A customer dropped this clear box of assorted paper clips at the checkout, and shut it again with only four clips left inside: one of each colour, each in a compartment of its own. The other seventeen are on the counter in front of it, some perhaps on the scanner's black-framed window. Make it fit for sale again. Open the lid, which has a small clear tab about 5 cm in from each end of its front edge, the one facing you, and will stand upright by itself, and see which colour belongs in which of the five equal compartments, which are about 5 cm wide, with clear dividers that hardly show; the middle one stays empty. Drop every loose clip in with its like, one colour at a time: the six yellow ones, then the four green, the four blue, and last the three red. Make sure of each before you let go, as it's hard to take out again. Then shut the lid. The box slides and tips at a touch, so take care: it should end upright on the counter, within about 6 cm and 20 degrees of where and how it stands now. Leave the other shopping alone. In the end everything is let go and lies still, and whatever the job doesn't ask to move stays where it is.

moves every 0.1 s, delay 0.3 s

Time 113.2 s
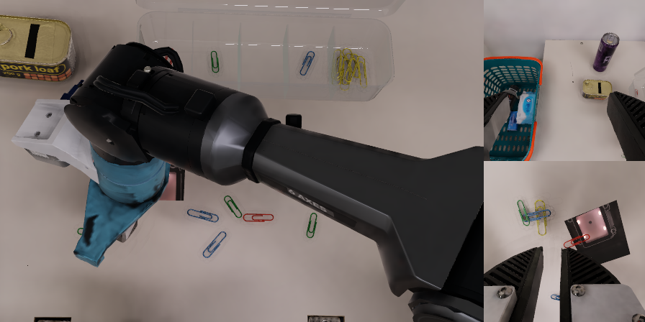C570 R483665297494600498538505592015 L422591304498561579600497504095

R499496497
R499496497
R499496497
R500497497
R500498497
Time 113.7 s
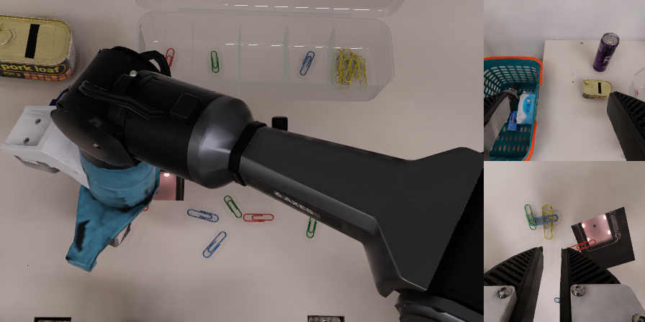C570 R481666296494600497536505593015 L422591304498561579600497504095

R500499497
R499499498
hold
hold
hold
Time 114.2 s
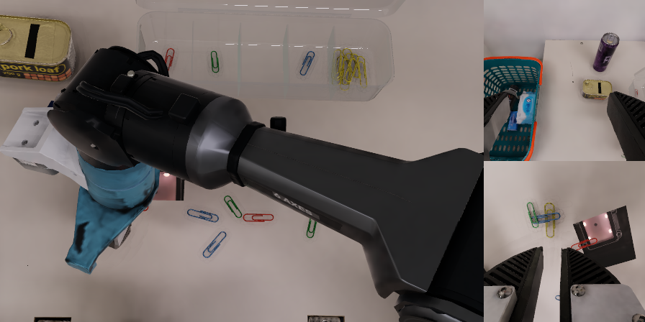C570 R481665295495600496535505593015 L422591304498561579600497504095

hold
R486504498500500500495
R472508496500500500495
R463512494499500500495
R467516494499501499495
R473519496499502498495
R485516498499502498495
R494512500
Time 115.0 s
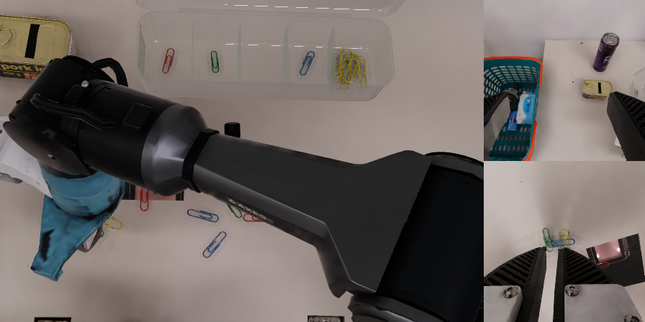C570 R472667294495600496533505594007 L422591304498561579600497504095

R500508501
R500507501
R500510501
R501513501500502500507
R501512501
